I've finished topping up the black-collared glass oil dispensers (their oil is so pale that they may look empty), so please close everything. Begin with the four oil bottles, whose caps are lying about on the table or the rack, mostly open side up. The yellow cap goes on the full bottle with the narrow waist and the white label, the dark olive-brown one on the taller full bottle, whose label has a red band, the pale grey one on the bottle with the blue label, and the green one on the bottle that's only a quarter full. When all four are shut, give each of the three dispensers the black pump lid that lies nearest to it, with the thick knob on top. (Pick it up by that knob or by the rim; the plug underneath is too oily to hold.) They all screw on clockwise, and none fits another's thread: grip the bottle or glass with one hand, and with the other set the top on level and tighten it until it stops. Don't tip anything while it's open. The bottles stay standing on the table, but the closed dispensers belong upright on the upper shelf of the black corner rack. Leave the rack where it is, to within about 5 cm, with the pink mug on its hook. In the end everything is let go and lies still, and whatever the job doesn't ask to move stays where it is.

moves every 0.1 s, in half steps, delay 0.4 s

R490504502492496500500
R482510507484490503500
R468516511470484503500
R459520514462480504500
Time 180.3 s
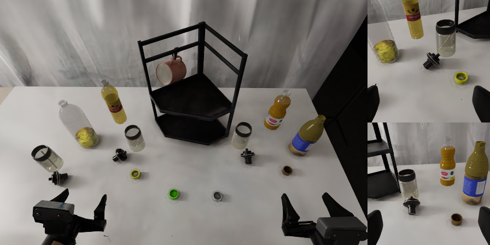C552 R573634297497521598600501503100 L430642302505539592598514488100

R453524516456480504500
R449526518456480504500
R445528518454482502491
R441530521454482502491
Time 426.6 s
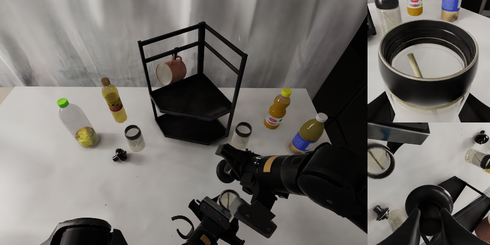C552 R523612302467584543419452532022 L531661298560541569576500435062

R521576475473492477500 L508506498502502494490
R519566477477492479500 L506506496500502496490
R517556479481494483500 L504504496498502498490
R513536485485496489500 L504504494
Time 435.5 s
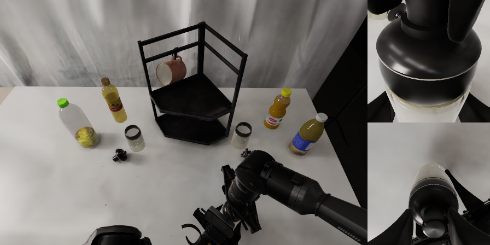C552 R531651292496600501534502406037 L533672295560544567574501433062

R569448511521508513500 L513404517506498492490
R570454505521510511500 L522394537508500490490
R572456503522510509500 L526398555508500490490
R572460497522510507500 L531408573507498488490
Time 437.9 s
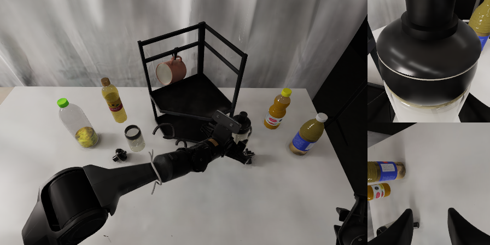C552 R588634281527574562495565424037 L541638345565548559567499426062

R492494556495462482508 L447386524509492484490
R496488550497462478505 L438394537509490486490
R498484548501462474508 L436402541510488490490
R496482548501458472506 L434406543510488492490
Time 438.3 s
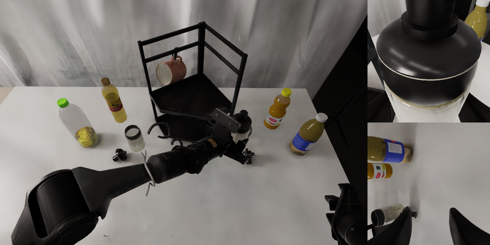C552 R586637290514573566516565425042 L539632342568545558565500424062

R490484550501458474508 L434410547508486494490
R486484553499456474505 L436412551508484494490
R480486555499456476507 L441412559508480496490
R479488557499456476505 L445408567510476496490
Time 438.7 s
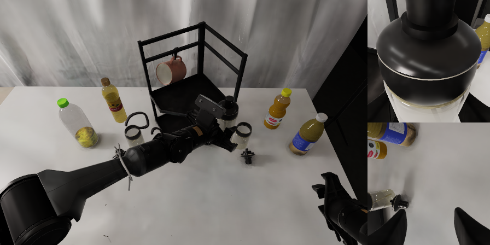C552 R584640297505578563534558426051 L529623347566544560568498427062

R477490559501456476508 L453412576512474495490
R475492561501456476506 L462416582512474493490
R475492563503456474508 L478432589512476493490
R477490563503458474505 L490448595510476494490
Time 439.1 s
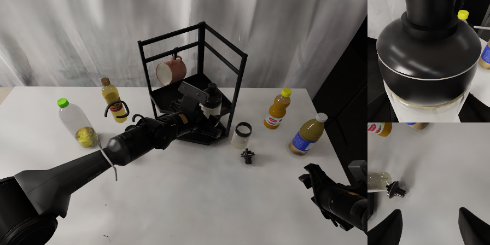C552 R581642304497581558554550433060 L517619354559549564574498433062

R477490563503458474507 L500460594510476494490
R475490563503458474506 L506466594510476494490
R473492565505456474500 L512470592514476491490
R471492565507456474500 L514474589516476489490
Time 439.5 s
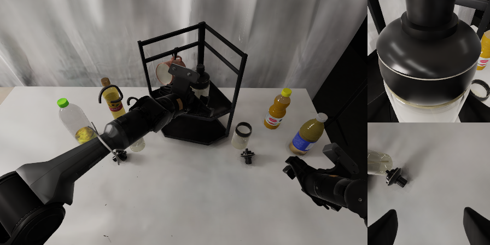C552 R575645311492585551572541444070 L510613367548550572583501444062

R469496567507456474500 L518484585516478489490
R467496570507456474500 L522492579518478489490
R467498570507456476500 L525504565517484487490
R465500572507456476500 L524514553517486487490
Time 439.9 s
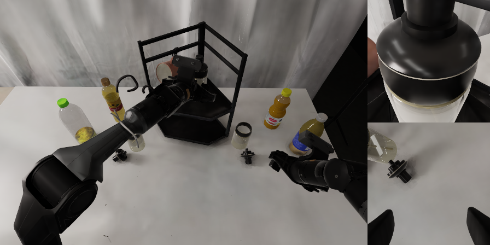C552 R571649319490589544587529460076 L509617381535552578590502457062

R465502572507456476500 L523510531516494489490
R465502572509456476500 L523500515514500491490
R469504565511460477500 L522482507514506491490
R475504557511466481500 L520484503512506491490
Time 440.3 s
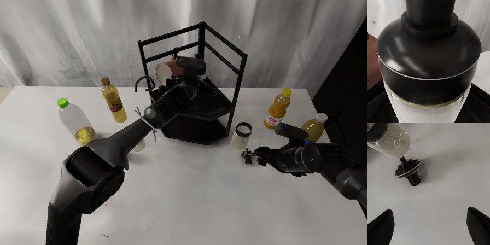C552 R565653328491592539596518479076 L509625394524549584596503471062

R478500551511472485500 L520486501508506494490
R486488541512480489500 L518486501506506494490
R492488534512486493500 L518490501506506496490
R493488530514490495500 L518494499506506496490
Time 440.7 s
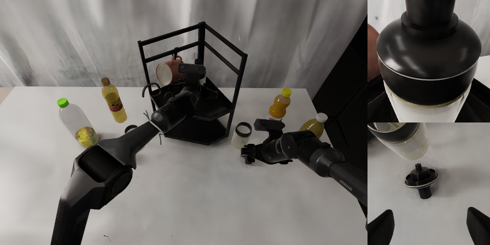C552 R560659336494594535600507500076 L509630396522546586597502474062

R495490530514490497500 L518496499504506496490
R495488528512492497500 L518498499504506498490
R495490524512492497500 L518500499502506498490
R495490524510492498500 L518502499502506498490
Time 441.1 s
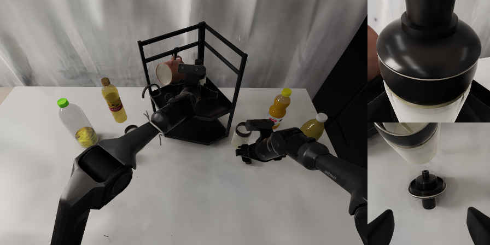C552 R558663339496594534600502507076 L510630397523545586597501474062

R495490524512492497500 L518504499502506498490
R497486522510492498500 L518506499502506498490
R497480520512492497500 L518504499502506498490
R497476518510492498500 L518504499
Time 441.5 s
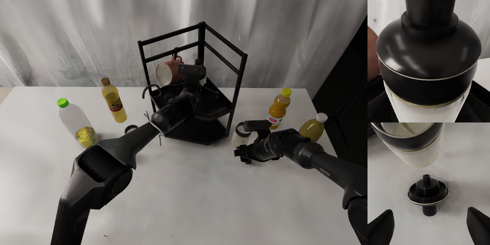C552 R557666341496594534600501509076 L510630397523544587596501474062

R497474518512494497500 L518504499
R497476518510494498500 L518504499
R497474518510494500500 L518504499
R499476516510496500500 L516504499
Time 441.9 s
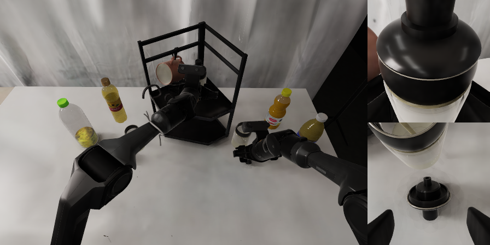C552 R557668342496594534600501510076 L510630397523544587596501473062

R499480512508496500500 L512504499
R498484508506498502500 L508504500
R500490506 L506504498
R498494502 L504504498
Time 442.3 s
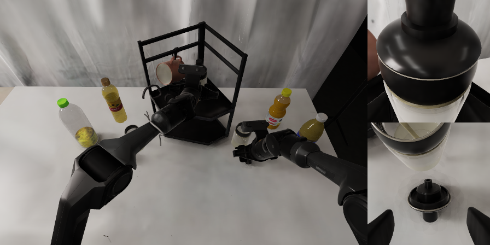C552 R557667343496593535599500512076 L511630397525544587596501472062

L504502498
L502502498
L502504498
hold
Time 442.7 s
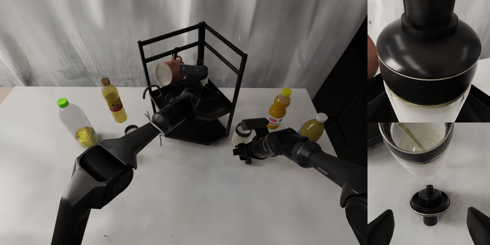C552 R556665344495592538599499514076 L512630397526543587596500471062

hold
hold
hold
R502516504
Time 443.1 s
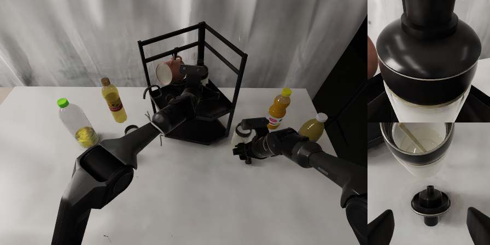C552 R556665344495592538599500514076 L512630397526543587596500471062

R500530508500502500500
R501542512
R500552508
R502542502
R502540500
R502538498
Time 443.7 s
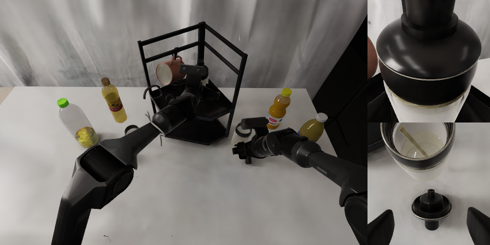C552 R556666346494592540599500514076 L512630397526543587596500471062

R504538498
R504536496
R504534496
R504534496
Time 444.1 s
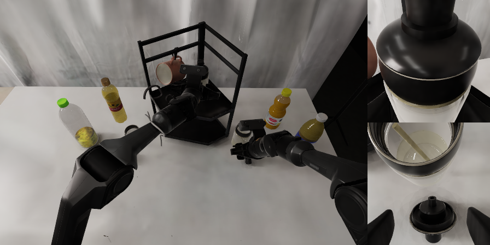C552 R555670347494591540599500513076 L512630397526543587596500471062

R504534496
R504530494
R504524492
R504518492
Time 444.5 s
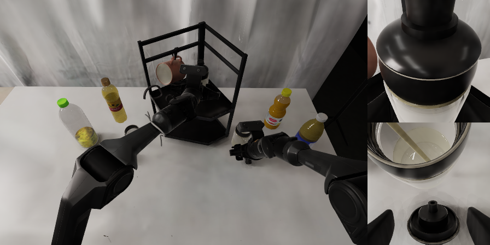C552 R555673348494591540599501513076 L512630397526543587596500471062

R504518490496502498494
R506518490494502498494
R504514492496500498489
R502508494498500498489
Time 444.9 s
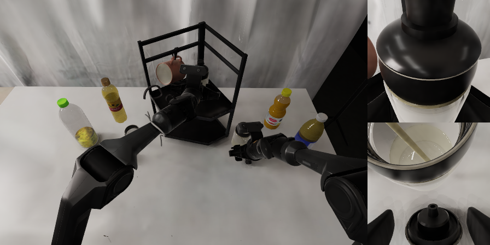C552 R555675349494591540599500513076 L512630397526543587596500471062

R502504496498500498489
R500502498498500500489
R498500500500500500489
R498500500500500500489
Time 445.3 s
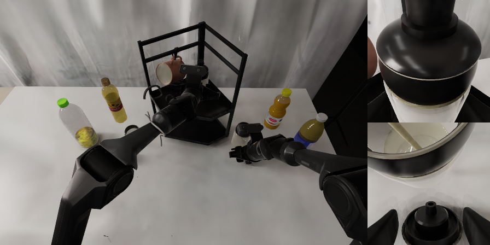C552 R556677348495592539599500512065 L512630397526543587596500471062

R498500500500500500494
R498500500500500500494
R500500500500500500494
R500500500500500500505
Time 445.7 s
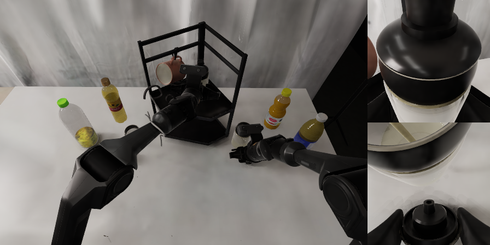C552 R556678348496592539599500512056 L512630397526543587596500471062

hold
hold
L500500500500500500530
L500500500500500500530
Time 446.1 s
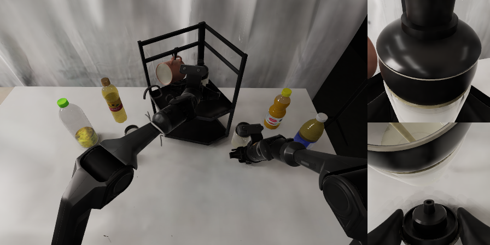C552 R556678348496592539599500512056 L512630397526543587596500471062

L500498500500500500524
L496476506504498498505
L492464510506498496500
L492464510506498496500
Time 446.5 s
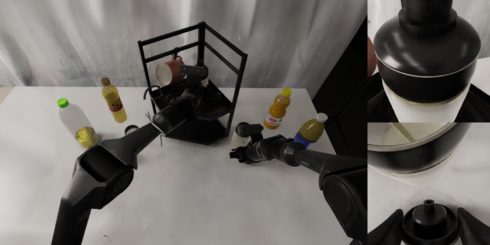C552 R556678348496592539599500512056 L513632396526544586596501471076

L492470506506498496500
R500486498 L489472488
R500472498 L485476473
R502452492498502500500 L482480449498498498500
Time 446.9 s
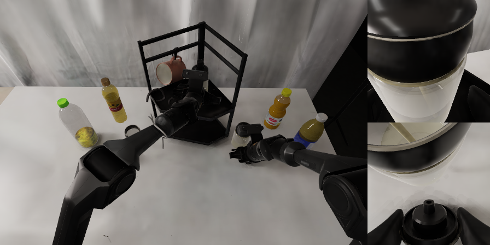C552 R556678348496592539599500512056 L514635395526546585595501470091

R501434488 L481484433
R503432476496506508500 L486486421492504494500
R502442462491510512500 L490486416489506488500
R500464446485514519500 L496488414483510479500
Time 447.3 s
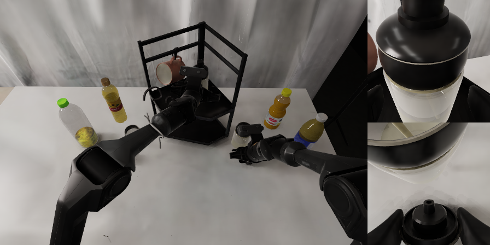C552 R557677347496593538599499512056 L512630394526543586596500471091

R501484436481518523500 L502490414479512471500
R497496436479520525500 L510492415476514463500
R493500440479520527500 L514494417474514459500
R484488461483522529500 L518500419476514457488
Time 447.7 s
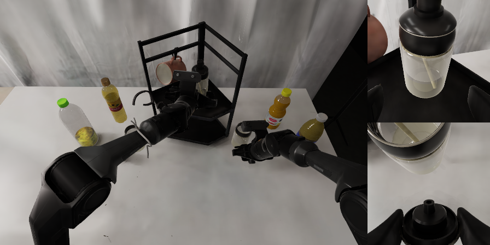C552 R556668343494594535600503508056 L508626382529545584595496470091

R477478477487524531500 L521506421478514457488
R470460501493524528500 L523516425478514455483
R467448519497524526500 L525524429478512455489
R465440530499526526500 L527530435482510453485
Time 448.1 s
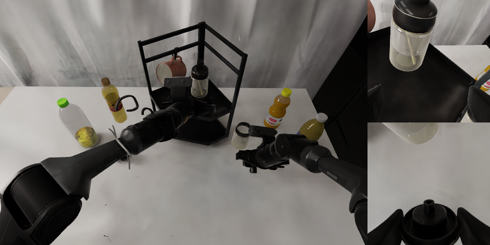C552 R556668333485596525598517495056 L510622368544548576590472466088

R463440530499528528500 L523532441486504451489
R463442524495528530500 L521532443490498450483
R465444520493526532500 L525530437490496450488
R465442522494526534500 L529530431494494452492
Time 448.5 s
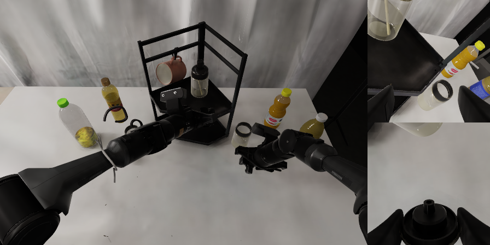C552 R551664332475594522594530482056 L515624355561544566577447465067

R465442522495526532500 L527532433494490454500
R475456517497518524500 L516528455497492468500
R479460515497516520500 L512532461497490476500
R481462515497514520500 L510532464497490478500
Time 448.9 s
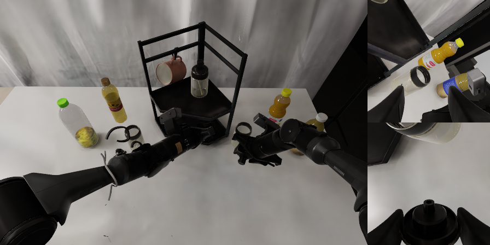C552 R545657336464590524585542467056 L519629345571531564559425471047

R481464515497514518500 L510534462497488480500
R485468513497512516500 L509532468497490484500
R484472511497510516500 L509528478499492488500
R486474511497510514500 L511526487500492490500
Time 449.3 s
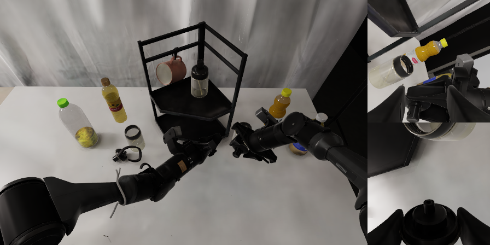C552 R540651339456586526575551458056 L523631337573517567544414475045

R486476511497510514500 L512526491500494492500
R488476509497508514500 L512524493498494492500
R488478509497508514500 L514520493500494492500
R488478509499508512500 L516516493500494492500
